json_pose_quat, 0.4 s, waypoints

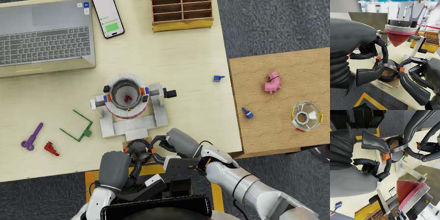R 248 -19 113, -12 94 -33, 99 12 -4, 10, tips 64 101 104, 65 118 142, 46 91 76, 21 106 83, 1 113 79. L 233 19 126, 33 -49 -81, -94 -10 -32, 5, tips 58 -116 84, 55 -128 120, 32 -104 59, 13 -114 66, -8 -116 61. Camera 140 -43 1233, 20 -2 -98, -12 -99 0
{"right": {"position": [0.248, -0.019, 0.113], "rotation": [0.443, -0.550, -0.602, -0.373], "gripper": 0.010, "thumb": [0.064, 0.101, 0.104], "index": [0.065, 0.118, 0.142], "middle": [0.046, 0.091, 0.076], "ring": [0.021, 0.106, 0.083], "little": [0.001, 0.113, 0.079]}, "left": {"position": [0.233, 0.019, 0.126], "rotation": [0.061, 0.677, -0.668, 0.304], "gripper": 0.005, "thumb": [0.058, -0.116, 0.084], "index": [0.055, -0.128, 0.120], "middle": [0.032, -0.104, 0.059], "ring": [0.013, -0.114, 0.066], "little": [-0.008, -0.116, 0.061]}}

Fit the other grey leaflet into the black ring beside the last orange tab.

{"right": {"gripper": 0.000, "thumb": [0.064, 0.100, 0.104]}, "left": {"position": [0.235, 0.019, 0.123], "rotation": [0.061, 0.677, -0.667, 0.305], "gripper": 0.000, "thumb": [0.058, -0.116, 0.085], "index": [0.055, -0.127, 0.120]}}
